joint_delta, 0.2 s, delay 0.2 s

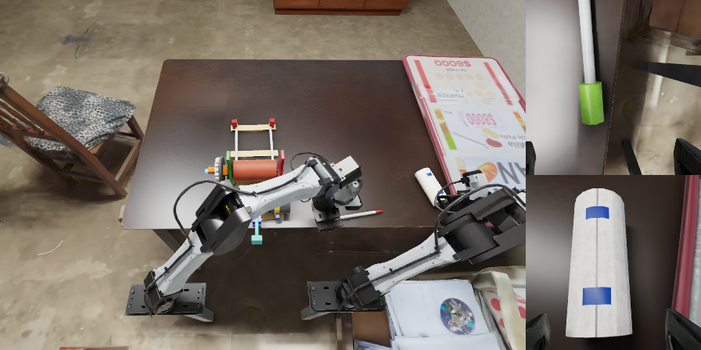R joints -67 126 93 -48 -45 -77, 280 -616 68, 70 16 -69, 23 -97 1, 72. L joints -62 133 119 -64 9 19, 215 -205 80, -3 -25 -97, -99 -13 7, 86. Camera -98 -2 843, 51 -2 -86, -2 -100 2

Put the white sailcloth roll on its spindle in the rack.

R500500500497500500499 L499515506506474487499
